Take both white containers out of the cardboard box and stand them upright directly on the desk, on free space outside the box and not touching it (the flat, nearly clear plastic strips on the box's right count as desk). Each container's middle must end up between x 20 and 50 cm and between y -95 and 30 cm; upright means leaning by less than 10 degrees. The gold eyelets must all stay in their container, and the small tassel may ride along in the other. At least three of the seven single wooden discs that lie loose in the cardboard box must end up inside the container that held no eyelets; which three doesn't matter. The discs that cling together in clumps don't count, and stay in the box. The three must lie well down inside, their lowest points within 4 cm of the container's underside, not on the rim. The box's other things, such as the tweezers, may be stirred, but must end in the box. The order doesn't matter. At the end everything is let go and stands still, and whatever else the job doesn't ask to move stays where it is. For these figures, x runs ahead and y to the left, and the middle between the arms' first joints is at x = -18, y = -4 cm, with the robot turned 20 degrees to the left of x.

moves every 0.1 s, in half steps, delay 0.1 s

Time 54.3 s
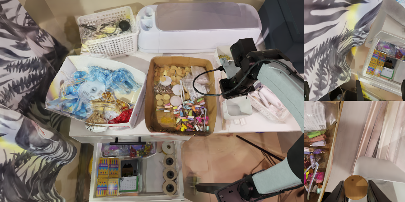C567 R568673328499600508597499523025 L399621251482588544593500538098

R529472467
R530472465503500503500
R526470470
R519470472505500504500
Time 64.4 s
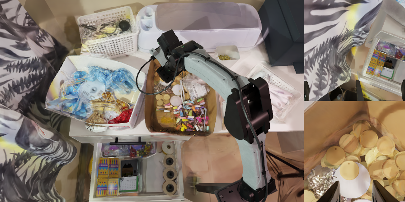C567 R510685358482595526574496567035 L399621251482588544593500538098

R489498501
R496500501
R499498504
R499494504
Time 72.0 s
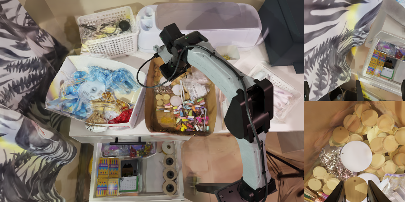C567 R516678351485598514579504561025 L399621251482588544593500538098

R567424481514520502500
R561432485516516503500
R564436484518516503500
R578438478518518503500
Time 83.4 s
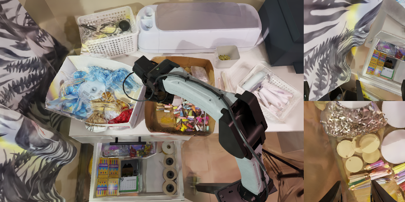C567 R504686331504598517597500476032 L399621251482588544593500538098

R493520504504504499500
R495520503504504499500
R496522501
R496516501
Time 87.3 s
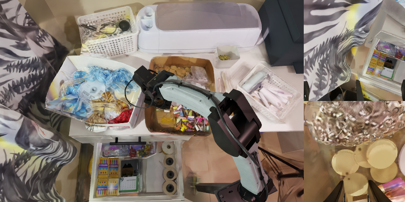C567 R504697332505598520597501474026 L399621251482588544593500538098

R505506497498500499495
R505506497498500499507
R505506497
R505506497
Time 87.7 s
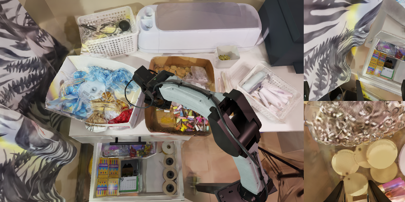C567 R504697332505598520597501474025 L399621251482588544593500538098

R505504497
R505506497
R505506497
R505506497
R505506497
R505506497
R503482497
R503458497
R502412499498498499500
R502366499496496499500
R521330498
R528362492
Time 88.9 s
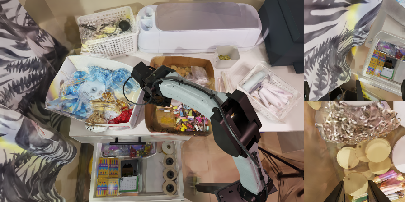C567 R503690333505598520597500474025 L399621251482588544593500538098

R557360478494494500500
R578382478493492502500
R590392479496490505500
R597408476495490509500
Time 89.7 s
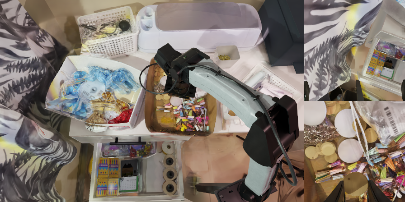C567 R524673330509599515597495478026 L399621251482588544593500538098

R556454488502490515500
R550452492505490516500
R550458492505488516500
R567464485504488516500
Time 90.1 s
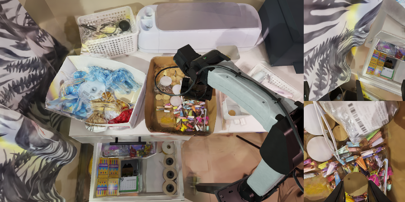C567 R536673326509599511598493480026 L399621251482588544593500538098

R552460493504490516500
R552458495506488514500
R550462492506486514500
R565466485504486514500
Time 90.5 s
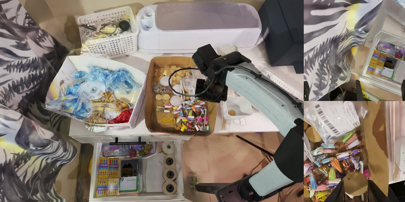C567 R548673325508599509598494482026 L399621251482588544593500538098

R551464491506490514500
R550462494508488515500
R553466491506486514500
R560468489506486514500
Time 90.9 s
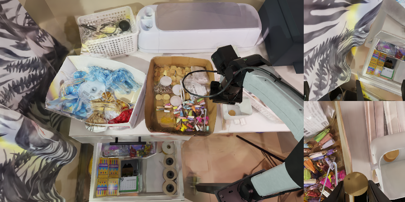C567 R560673323507600507599494484026 L399621251482588544593500538098

R550466492507488512500
R535466494509486513500
R526466496509486513500
R525468495509488513500
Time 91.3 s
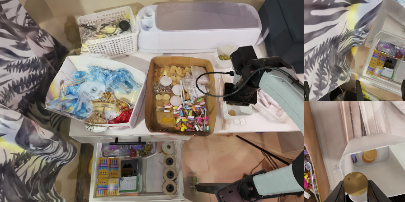C567 R571674321506600505599495486026 L399621251482588544593500538098

R522466496509490511500
R514466496509492511500
R507466498509492511500
R505468497509494511500
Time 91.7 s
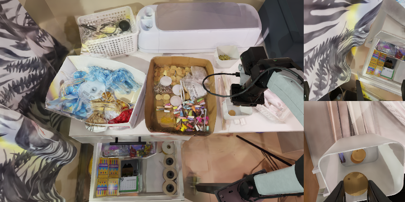C567 R576674320506600504599495489026 L399621251482588544593500538098

R506468495509494511500
R506468495509494511500
R507466496511494512500
R501466498512496510500
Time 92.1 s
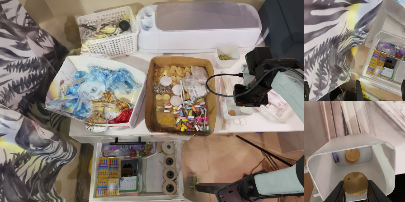C567 R579674320505600503599495490026 L399621251482588544593500538098

R494466498512496510500
R489466503512496510500
R489468503512496510500
R489468503512496510500
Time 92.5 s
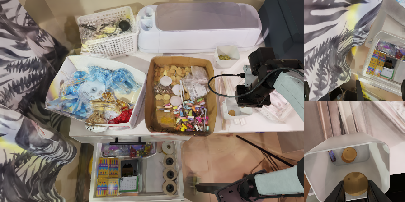C567 R580674319505600503599495490026 L399621251482588544593500538098

R489468503512498510500
R491472501510498509500
R494482500505500506500
R496492501
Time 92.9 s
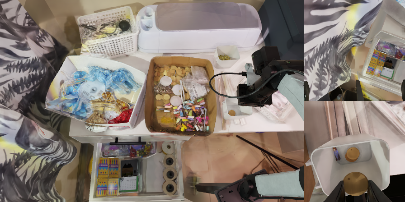C567 R579670320502600508600499491026 L399621251482588544593500538098

R498496499
hold
hold
hold
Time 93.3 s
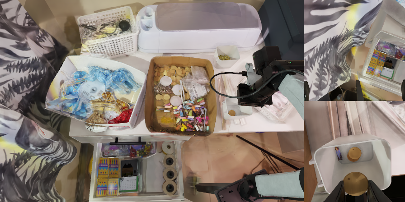C567 R579670320500600508600500491026 L399621251482588544593500538098

hold
hold
hold
hold
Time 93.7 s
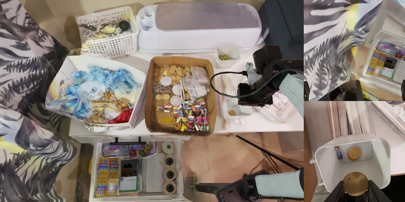C567 R579669320500600508600500491026 L399621251482588544593500538098

hold
R500520500496500501500
R498540499489500501500
R498564499487500500500
R498580499487500500500
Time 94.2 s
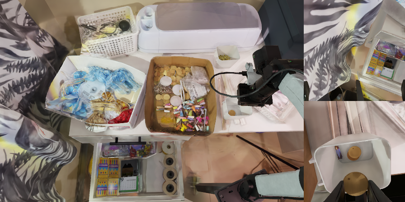C567 R579671320500600506600500491026 L399621251482588544593500538098

R496582499491500501500
R498564501
R497556503
R496552505
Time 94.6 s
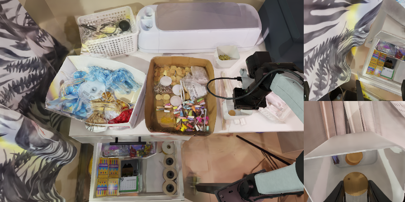C567 R579679319501600501600500491026 L399621251482588544593500538098

R498554501
R498552501
R498548501
R498540499
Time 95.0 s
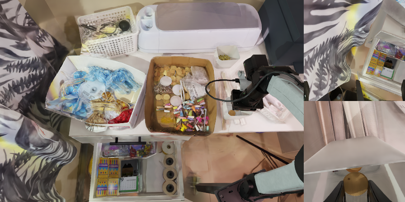C567 R579684319500600502600500491026 L399621251482588544593500538098

R497540497
R497540497
R497544495
R497538495
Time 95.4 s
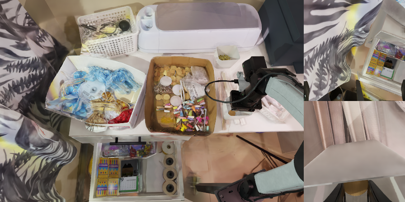C567 R579686320500600502600500491026 L399621251482588544593500538098

R497532495
R497526495
R497526495
R498526493498500501514
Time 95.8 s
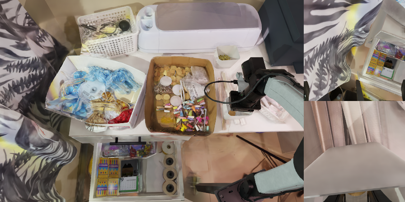C567 R579687320500600503600500491026 L399621251482588544593500538098

R498526493498500501511
R498522493498500501506
R499512498
R498504501
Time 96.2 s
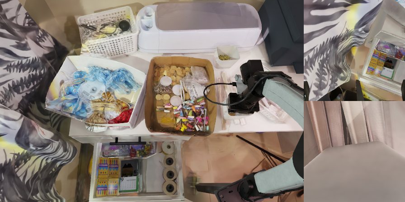C567 R578690319500600501600500491037 L399621251482588544593500538098

hold
hold
hold
hold
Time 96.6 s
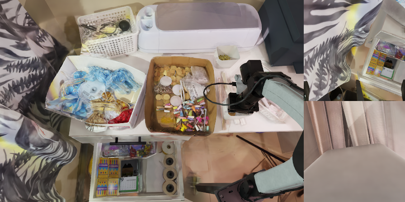C567 R578690320500600502600500492037 L399621251482588544593500538098

hold
R501476498
R501452498
R501406498
R500362500
R501344496516492501530
R500348481525484499530
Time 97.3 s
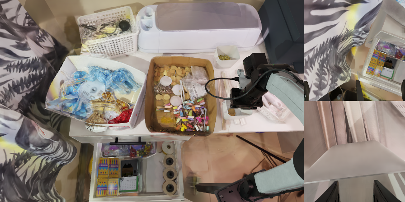C567 R578680322500600503600500492044 L399621251482588544593500538098

R500374466528478498539
R500392473528478498524
R501418484523480499521
R501436490519484500509
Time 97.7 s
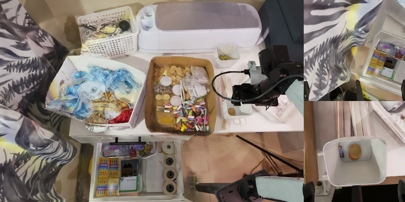C567 R578663319499599517600501500091 L399621251482588544593500538098

R502454494513490500505
R503462497509494499500
R502466499509496499500
R502466501509498499500
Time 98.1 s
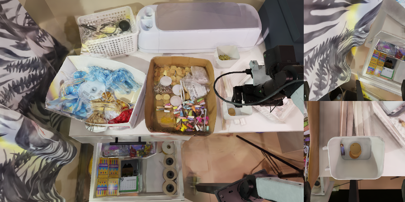C567 R578661318498598520600501505097 L399621251482588544593500538098

R504466501509498499500
R504466501509498499500
R502470501508498500500
R502480501
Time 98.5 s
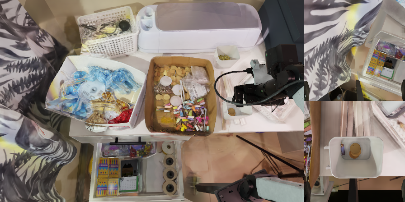C567 R578658318498598522600500506097 L399621251482588544593500538098

R502492499
hold
hold
hold
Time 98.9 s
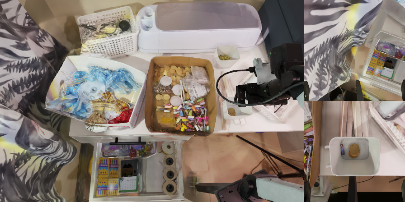C567 R579656318498597523600500506097 L399621251482588544593500538098

hold
hold
hold
hold
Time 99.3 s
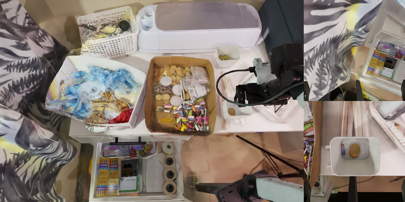C567 R578656318498597523600501506097 L399621251482588544593500538098

hold
hold
hold
hold
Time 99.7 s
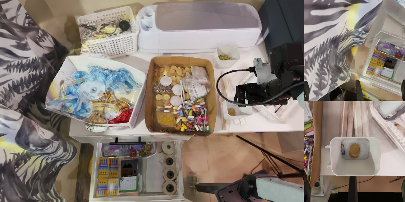C567 R578656318498597523600501506097 L399621251482588544593500538098

hold
hold
hold
hold
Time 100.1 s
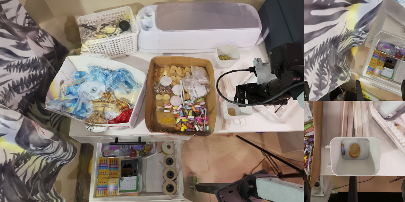C567 R578656318498597523600501506097 L399621251482588544593500538098

done
